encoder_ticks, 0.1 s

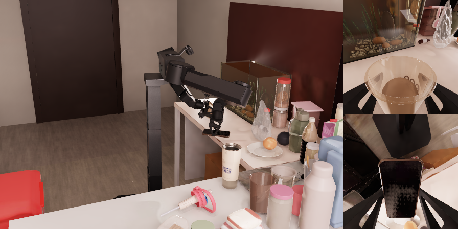R joints -78 45 112 -125 -22 63 39, 331 -189 101, -8 4 -100, 41 91 0, 75. L joints 19 -63 -79 113 67 39 27, 458 270 68, 92 -26 -29, -27 -96 2, 80. Torso joints 35. Base. Camera -205 -2019 896, 15 93 -34, 99 -16 0
1162,2562,3319,628,1797,2764,2494,75,2262,1328,1152,3339,2806,2487,2359,80,35,0,0,2048

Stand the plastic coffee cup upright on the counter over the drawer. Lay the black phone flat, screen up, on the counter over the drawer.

1162,2562,3319,628,1797,2764,2494,69,2232,1329,1160,3314,2800,2473,2441,75,35,0,0,2048
